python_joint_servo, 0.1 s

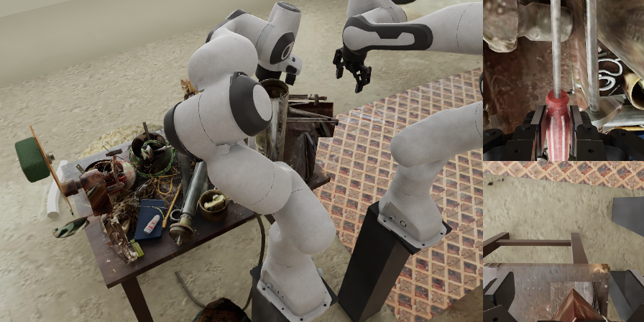R joints 0 -39 1 -153 -1 114 45, 338 -228 310, 1 -2 -100, -100 -2 -1, 85. L joints -94 -37 58 -135 44 102 28, 408 77 295, 7 22 -97, -77 63 9, 18. Camera -470 640 1150, 59 -34 -73, -50 -86 -1
right.servo_j([0.005, -0.689, 0.016, -2.664, -0.014, 1.981, 0.785])
right.gripper.move(0.085)
left.servo_j([-1.648, -0.637, 1.016, -2.352, 0.765, 1.774, 0.484])
left.gripper.move(0.018)

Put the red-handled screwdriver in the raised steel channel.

left.servo_j([-1.671, -0.634, 1.029, -2.357, 0.797, 1.806, 0.528])
left.gripper.move(0.000)
